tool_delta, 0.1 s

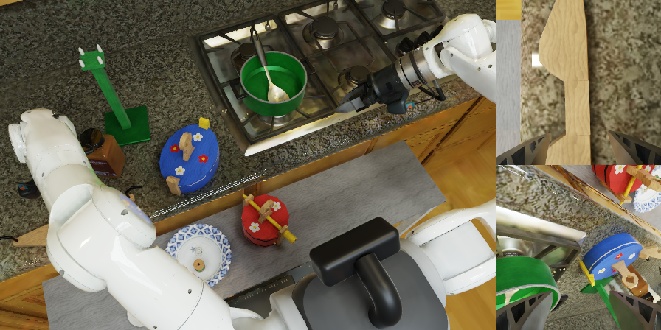R 230 754 556, -72 70 0, -41 -43 -81, 41. L -450 899 342, -24 97 -10, -40 -1 91, 45. Camera 977, 0 89 46, 100 0 0

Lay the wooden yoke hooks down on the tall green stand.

R500500500500500500501 L500500507500501500501
